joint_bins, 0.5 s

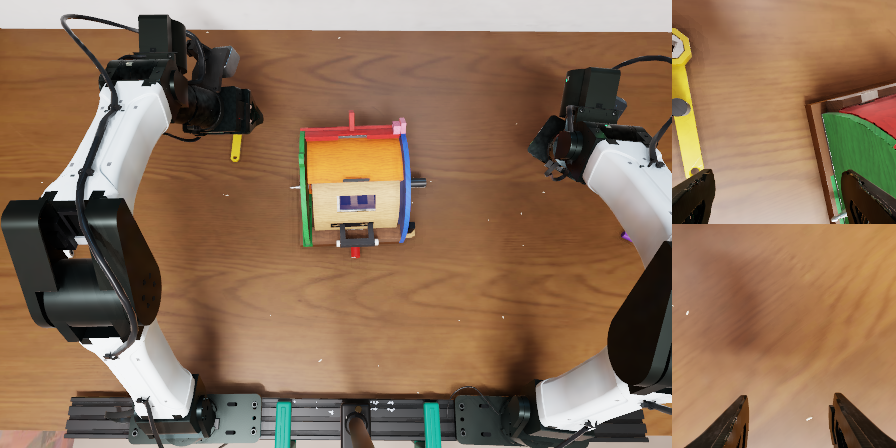R joints -5 104 71 -28 19 26, 429 -348 104, 43 -37 -82, -60 -80 4, 38. L joints 1 116 93 -46 26 3, 472 193 126, 35 -41 -84, -18 -91 37, 60. Camera 63 34 786, 32 0 -95, 1 -100 0

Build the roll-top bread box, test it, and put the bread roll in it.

100 128 114 137 123 126 107 128 128 128 128 128 128 168
